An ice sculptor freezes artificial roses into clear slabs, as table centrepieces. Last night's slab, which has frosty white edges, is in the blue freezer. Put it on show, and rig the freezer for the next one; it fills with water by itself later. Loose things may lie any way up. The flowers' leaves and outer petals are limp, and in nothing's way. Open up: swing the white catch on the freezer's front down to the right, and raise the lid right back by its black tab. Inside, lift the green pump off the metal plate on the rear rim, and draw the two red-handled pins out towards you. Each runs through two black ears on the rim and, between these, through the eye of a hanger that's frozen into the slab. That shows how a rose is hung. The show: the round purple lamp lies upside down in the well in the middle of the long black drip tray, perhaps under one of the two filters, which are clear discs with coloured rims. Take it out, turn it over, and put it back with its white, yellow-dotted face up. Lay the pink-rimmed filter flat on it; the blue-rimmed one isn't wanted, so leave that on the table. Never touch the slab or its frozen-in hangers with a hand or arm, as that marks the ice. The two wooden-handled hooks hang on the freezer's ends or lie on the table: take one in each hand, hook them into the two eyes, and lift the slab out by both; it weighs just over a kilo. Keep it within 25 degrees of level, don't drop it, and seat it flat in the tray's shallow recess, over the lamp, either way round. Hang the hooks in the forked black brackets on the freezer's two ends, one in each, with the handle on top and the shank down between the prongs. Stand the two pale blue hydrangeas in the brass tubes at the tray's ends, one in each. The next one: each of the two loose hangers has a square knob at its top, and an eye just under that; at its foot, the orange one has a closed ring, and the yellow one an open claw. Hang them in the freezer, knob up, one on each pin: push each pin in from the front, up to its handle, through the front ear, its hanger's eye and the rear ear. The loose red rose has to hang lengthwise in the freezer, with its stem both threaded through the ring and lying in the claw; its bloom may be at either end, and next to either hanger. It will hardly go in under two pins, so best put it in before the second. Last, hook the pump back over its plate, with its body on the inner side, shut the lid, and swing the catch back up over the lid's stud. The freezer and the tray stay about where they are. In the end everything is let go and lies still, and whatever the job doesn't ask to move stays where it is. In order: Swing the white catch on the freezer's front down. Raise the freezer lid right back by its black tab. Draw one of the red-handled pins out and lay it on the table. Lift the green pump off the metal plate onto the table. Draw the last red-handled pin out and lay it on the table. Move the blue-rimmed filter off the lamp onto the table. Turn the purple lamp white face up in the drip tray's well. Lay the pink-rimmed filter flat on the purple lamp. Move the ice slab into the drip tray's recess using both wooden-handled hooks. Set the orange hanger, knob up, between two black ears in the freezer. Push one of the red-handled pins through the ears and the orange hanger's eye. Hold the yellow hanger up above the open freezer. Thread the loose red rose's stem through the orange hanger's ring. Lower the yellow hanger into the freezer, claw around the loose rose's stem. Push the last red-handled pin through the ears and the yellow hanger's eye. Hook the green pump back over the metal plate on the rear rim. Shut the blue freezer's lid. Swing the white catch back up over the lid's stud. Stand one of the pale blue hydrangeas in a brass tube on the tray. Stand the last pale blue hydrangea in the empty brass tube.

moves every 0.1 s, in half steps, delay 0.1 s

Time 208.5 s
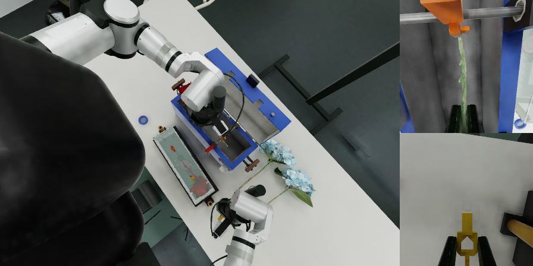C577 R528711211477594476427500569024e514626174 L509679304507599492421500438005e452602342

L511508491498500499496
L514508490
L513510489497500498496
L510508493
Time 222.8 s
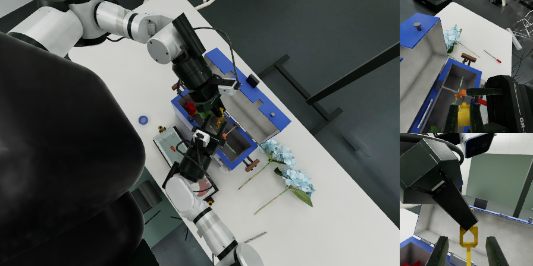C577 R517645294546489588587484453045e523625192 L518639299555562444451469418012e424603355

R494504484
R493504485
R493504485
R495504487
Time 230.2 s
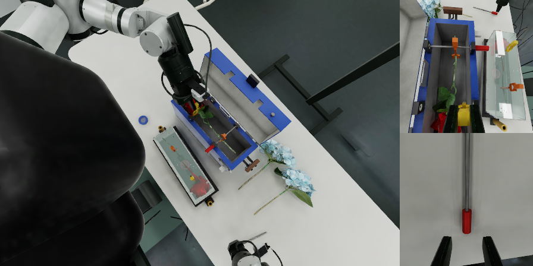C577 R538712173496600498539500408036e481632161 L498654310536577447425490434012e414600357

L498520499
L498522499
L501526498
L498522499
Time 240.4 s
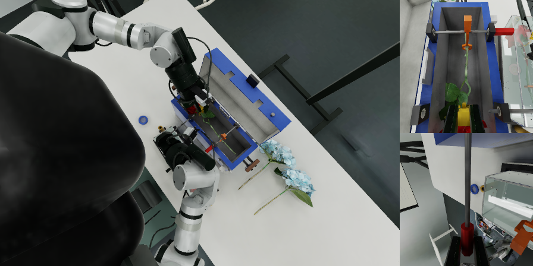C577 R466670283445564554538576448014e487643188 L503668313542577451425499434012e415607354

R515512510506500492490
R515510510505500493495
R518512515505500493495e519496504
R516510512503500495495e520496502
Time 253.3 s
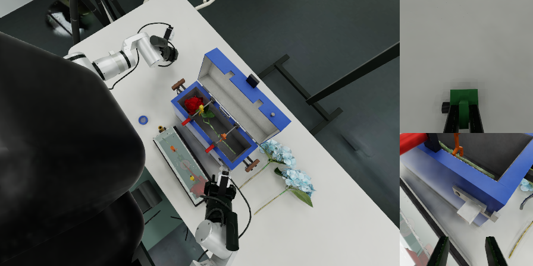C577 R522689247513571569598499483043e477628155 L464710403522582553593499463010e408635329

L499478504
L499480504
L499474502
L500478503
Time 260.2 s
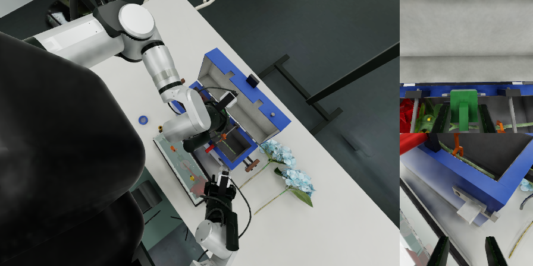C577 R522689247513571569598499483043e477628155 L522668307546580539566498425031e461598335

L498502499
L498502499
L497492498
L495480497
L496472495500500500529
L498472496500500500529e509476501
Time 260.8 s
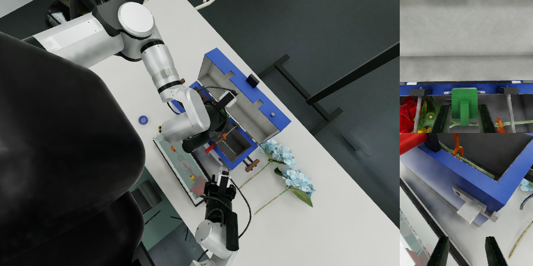C577 R522689247513571569598499483043e477628155 L521665306546580539566499425037e461597335

L496474495500500500518e508474503
L496472495
L493474495
L495472494
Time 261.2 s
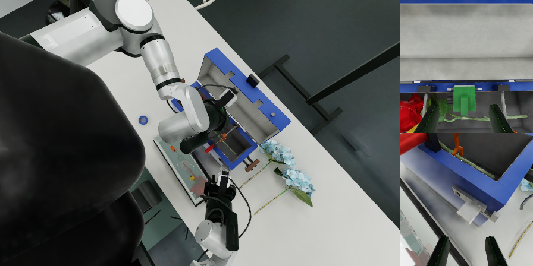C577 R522689247513571569598499483043e477628155 L520659305546580539566499425060e462593335

L497484498
L500494497
hold
hold
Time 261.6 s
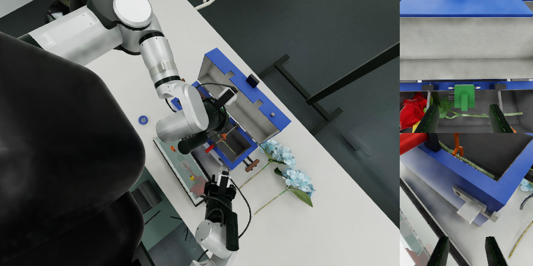C577 R522689247513571569598499483043e477628155 L520658305546580540566499425060e463590336

hold
L509490509500500503500e500490503
L533460533503498507500e503466507
L563418564504496505500e504438512
L578382573500496503500e500418514
L577366564494498501500e496414512
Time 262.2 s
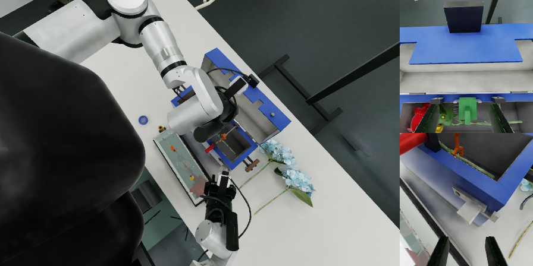C577 R522689247513571569598499483043e477628155 L529644314541582540566504425060e463581337

L564372548490500497500e493426507
L541410529492500494500e494450505
L518460513e497480500
L503492502
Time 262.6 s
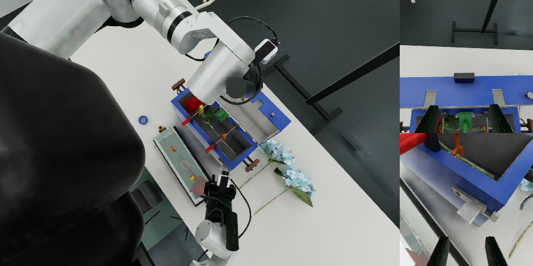C577 R522689247513571569598499483043e477628155 L538626320543583536566499425060e462571339

hold
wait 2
L505510506
L509520511
L507520510
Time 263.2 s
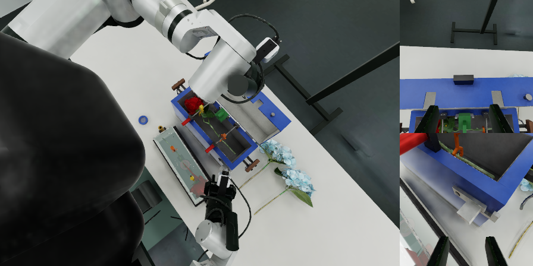C577 R522689247513571569598499483043e477628155 L539628321543583536566498425060e462571339

L509520509
L513522509
L509520509
L506520509
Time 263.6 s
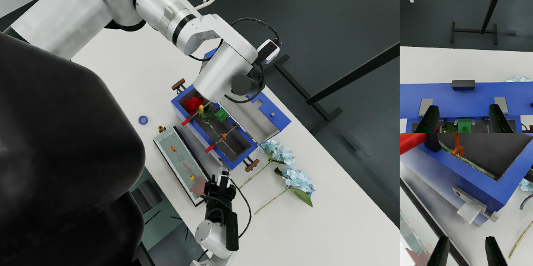C577 R522689247513571569598499483043e477628155 L540631323543583536566499425060e463573338

L510522510
L509518509
L509518509
L512522511
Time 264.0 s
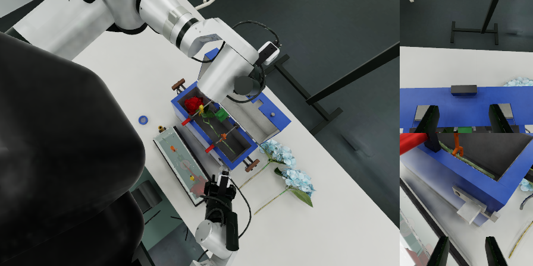C577 R522689247513571569598499483043e477628155 L542634324543583536566499425060e463575338

L507520510
L509520509
L510522510
L507518507
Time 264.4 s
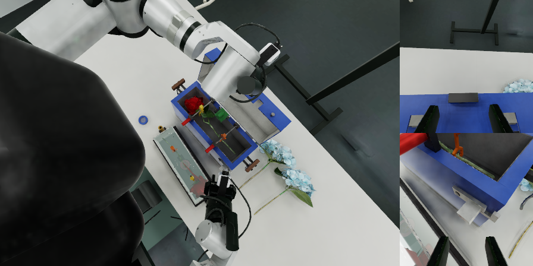C577 R522689247513571569598499483043e477628155 L544639326543583536566498425060e464577337

L507516507
L509520509
L509524511
L510522510
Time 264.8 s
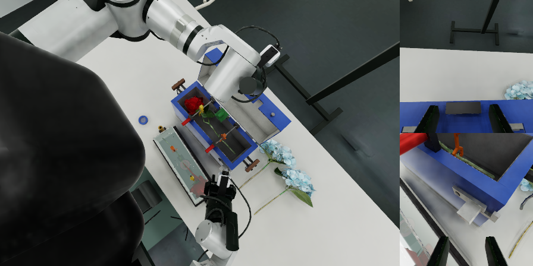C577 R522689247513571569598499483043e477628155 L546642328543583536566499425060e464579336

L505514506502500501475
L502506504502500501475
L502502501500500500484
L502500501500500500495
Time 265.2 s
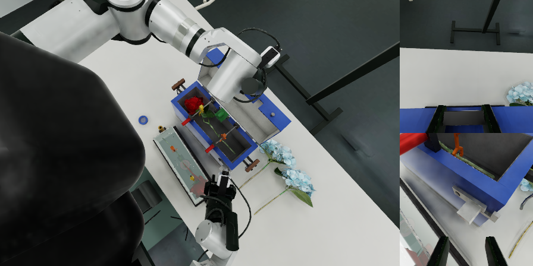C577 R522689247513571569598499483043e477628155 L547644328542583536566499425040e465580336

L502500501500500500495
L502500501500500500495
L493494495499500502505
L485488487
L486488488
L485490487499500502500
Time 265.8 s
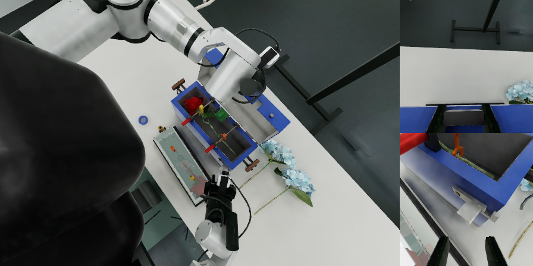C577 R522689247513571569598499483043e477628155 L545643327542583536566499425040e464579336

L482488485
L485490487498500503500
L485490487
L482490485
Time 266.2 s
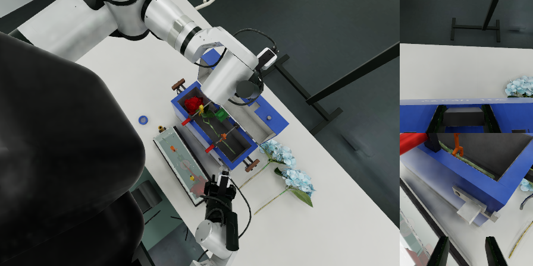C577 R522689247513571569598499483043e477628155 L542641324540584535566500425040e464578337

L485492487499500502500
L485492487
L480492483496500502500
L483494486
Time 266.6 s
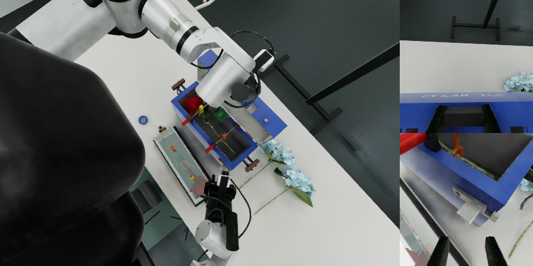C577 R522689247513571569598499483043e477628155 L538639321540585534566499425040e463577338

L483494486
L480494483498500503500
L483496486
L483496486
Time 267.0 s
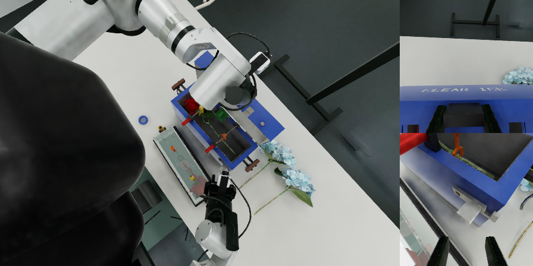C577 R522689247513571569598499483043e477628155 L535638318538586533566499425040e462576338

L478496482
L483496486499500502500
L483498486498500503500
L480498483
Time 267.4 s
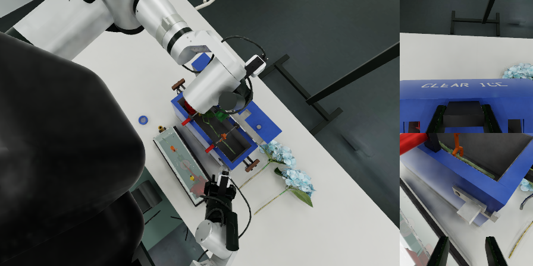C577 R522689247513571569598499483043e477628155 L532637315538587533566499425040e462576339

L483498486
L483500486498502503500
L478500482
L483500486
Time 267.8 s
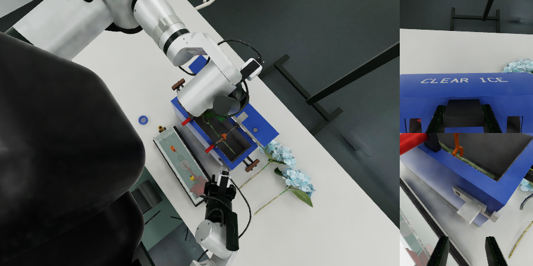C577 R522689247513571569598499483043e477628155 L528637312537588531566499425040e462575339

L483500486499500502500
L480502483498500503500
L483502486
L483504486
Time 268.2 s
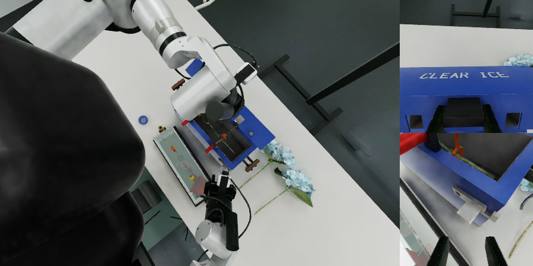C577 R522689247513571569598499483043e477628155 L525638310536588531566500425040e462575339

L478504482498500503500
L483504486
L482506485
L478508482499500502500
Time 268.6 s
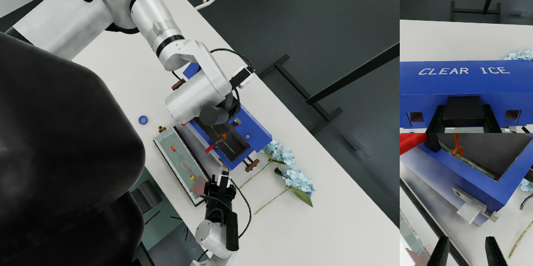C577 R522689247513571569598499483043e477628155 L522638307534589530566500425040e462575339

L483506486e501490498
L483508486498500503500e501488498
L480510483
L483510486
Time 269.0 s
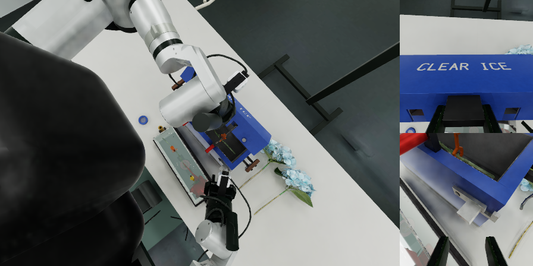C577 R522689247513571569598499483043e477628155 L518639304533590529567499425040e462575339

L483510486498502503500
L480514483
L482512485
L482514485e503494495
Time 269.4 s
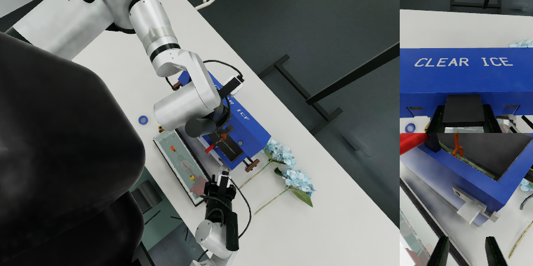C577 R522689247513571569598499483043e477628155 L515641301533590528566499425040e463575338

L480516483498500503500e503494495
L483514486
L485514487
L482518485498500503500
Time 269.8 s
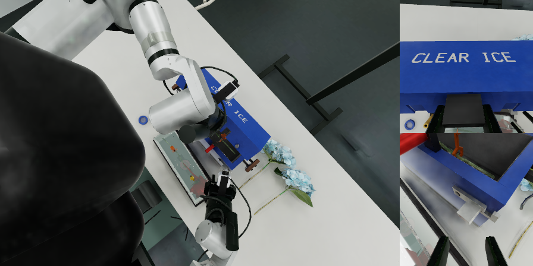C577 R522689247513571569598499483043e477628155 L512643299532591527566499425040e463575338

L483516486
L485516487
L483520486498500503500
L486516488
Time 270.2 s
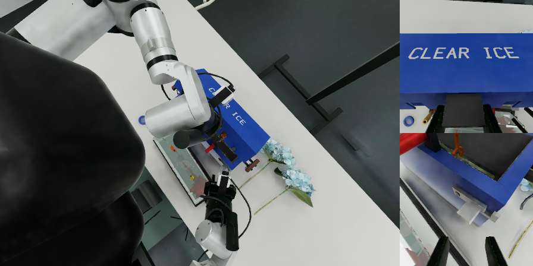C577 R522689247513571569598499483043e477628155 L509646296530592526567499425040e464576337

L486518488e503496495
L483520486499502502500e505498493
L488516489
L488516489499500502500
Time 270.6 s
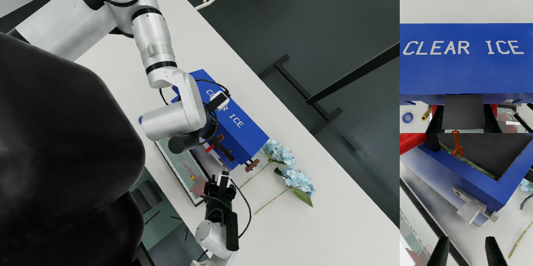C577 R522689247513571569598499483043e477628155 L507649294529592525566500425040e465577336

L486520488498500503500
L488518489
L490518490
L488522489499500502500
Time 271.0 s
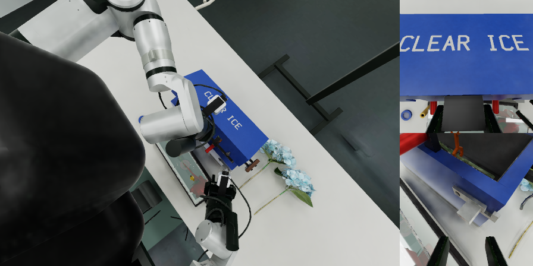C577 R522689247513571569598499483043e477628155 L504652292528593524567500425040e465579335

L490518490
L491518491497502500500
L490522490497502500500
L491520491
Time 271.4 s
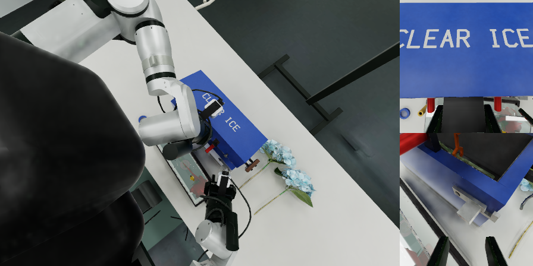C577 R522689247513571569598499483043e477628155 L502655290527594523566499425040e465581335

L493520493499500502500
L491524491
L493520495499500502500
L493520495498500503500
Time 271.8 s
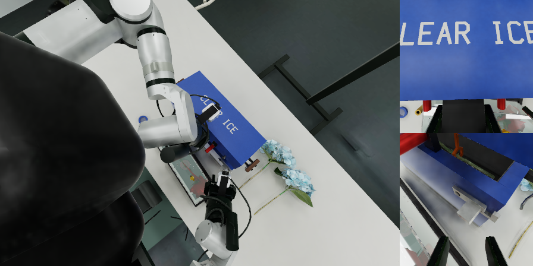C577 R522689247513571569598499483043e477628155 L500659288526594522566499425040e466584334

L495524494
L495518497
L497516498
L497518498499498502500
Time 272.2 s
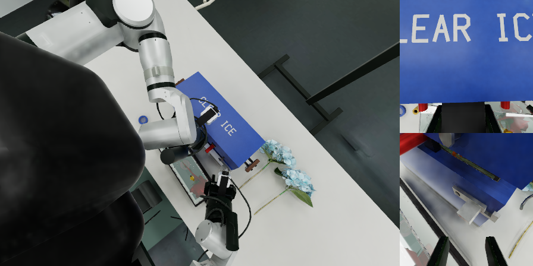C577 R522689247513571569598499483043e477628155 L499663287525595521566500425040e466587333

L497522498
L498522496
L500514500500500500517
L502504501498500499517
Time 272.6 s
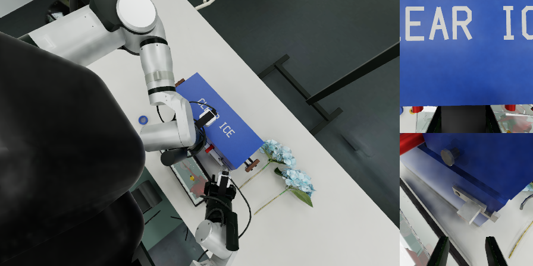C577 R522689247513571569598499483043e477628155 L498667286523595520566500425042e466589332

L502500501500500500512
hold
hold
hold
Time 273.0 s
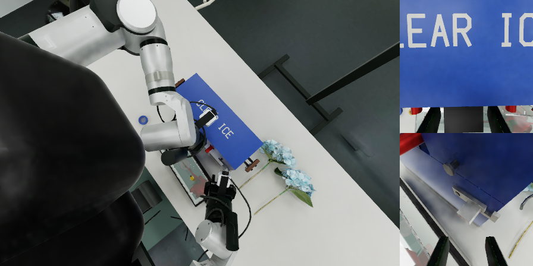C577 R522689247513571569598499483043e477628155 L498667286523595520566500425056e466589332

hold
L495492494
L486484488
L488486486
L486488488498500499484
L483486486498500499484
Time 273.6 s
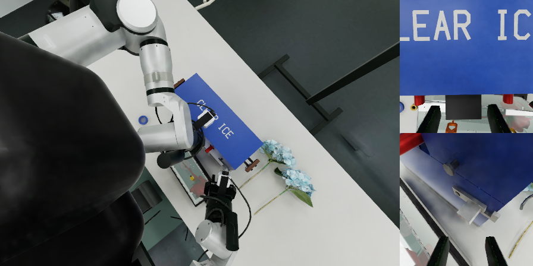C577 R522689247513571569598499483043e477628155 L496665284523595521567500425053e467588332

L486488488500502500490
L486488485
L483484483
L486488485
